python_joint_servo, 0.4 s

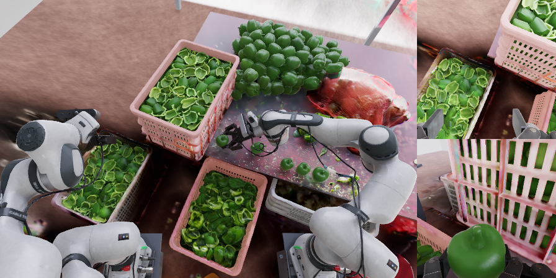R joints -41 75 60 -115 7 153 -111, 518 -20 59, -15 88 -44, 99 17 0, 63. L joints 8 -62 4 -164 -2 127 10, 346 441 390, 45 -2 -89, 2 -100 3, 89. Camera -82 37 1186, 48 1 -88, 0 -100 -1
right.servo_j([-0.708, 1.315, 1.050, -2.004, 0.122, 2.677, -1.935])
right.gripper.move(0.063)
left.servo_j([0.133, -1.091, 0.076, -2.858, -0.035, 2.221, 0.169])
left.gripper.move(0.089)

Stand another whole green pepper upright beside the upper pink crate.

right.servo_j([-0.708, 1.312, 1.048, -2.010, 0.123, 2.681, -1.932])
right.gripper.move(0.024)
